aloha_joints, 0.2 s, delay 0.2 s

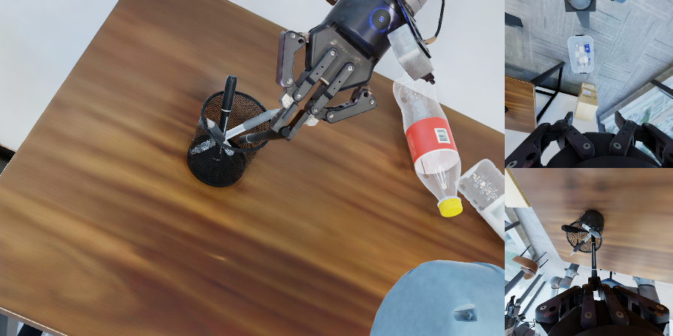R joints 86 -47 32 -31 -67 -178, 585 -214 178, -62 44 -65, -36 -89 -26, 12. L joints 72 -127 112 -102 -83 -15, 370 468 268, 48 -2 -88, 1 100 -1, 88. Camera 157 22 706, 54 -29 -79, -3 -95 32
[1.265, -2.210, 1.948, -1.786, -1.441, -0.257, 1.00, 1.498, -0.818, 0.561, -0.541, -1.168, -3.099, 0.13]

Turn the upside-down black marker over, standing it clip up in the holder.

[1.265, -2.210, 1.948, -1.786, -1.441, -0.257, 1.00, 1.504, -0.740, 0.557, -0.614, -1.164, -3.094, 0.00]
